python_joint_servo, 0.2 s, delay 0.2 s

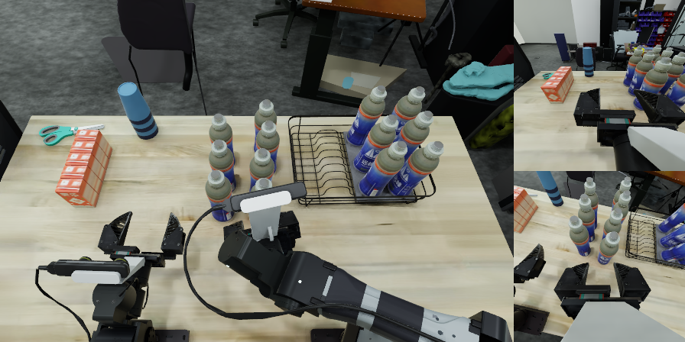R joints 64 71 58 -40 40 35, 249 -18 203, 78 12 -61, 22 -97 8, 69. L joints -2 2 0 -2 0 1, 264 237 176, 100 -3 -5, -3 -100 -1, 93. Camera -2 -5 848, 50 -2 -86, -1 -100 1
right.servo_j([1.111, 1.237, 1.006, -0.700, 0.703, 0.615])
right.gripper.move(0.069)
left.servo_j([-0.038, 0.030, 0.008, -0.027, -0.001, 0.009])
left.gripper.move(0.093)

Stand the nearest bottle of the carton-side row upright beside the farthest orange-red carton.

right.servo_j([1.128, 1.485, 1.351, -0.848, 0.608, 0.701])
right.gripper.move(0.068)
